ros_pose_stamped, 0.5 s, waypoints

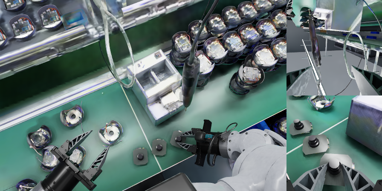R 158 -184 35, 51 55 -67, 74 -67 1, 21. L 232 48 219, 41 -91 0, 91 40 -7, 61. Camera 94 -15 802, 32 -15 -94, -43 -90 0
right_pose: {position: {x: 0.1581, y: -0.1838, z: 0.0345}, orientation: {x: -0.835, y: -0.369, z: -0.375, w: 0.163}}
right_gripper: {position: 0.0213}
left_pose: {position: {x: 0.2322, y: 0.0476, z: 0.2192}, orientation: {x: 0.365, y: 0.605, z: -0.406, w: 0.580}}
left_gripper: {position: 0.0610}

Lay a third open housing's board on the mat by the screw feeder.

right_pose: {position: {x: 0.1572, y: -0.1856, z: 0.0245}, orientation: {x: -0.835, y: -0.370, z: -0.373, w: 0.162}}
right_gripper: {position: 0.0087}
left_pose: {position: {x: 0.2326, y: 0.0478, z: 0.2194}, orientation: {x: 0.366, y: 0.605, z: -0.405, w: 0.580}}
left_gripper: {position: 0.0622}
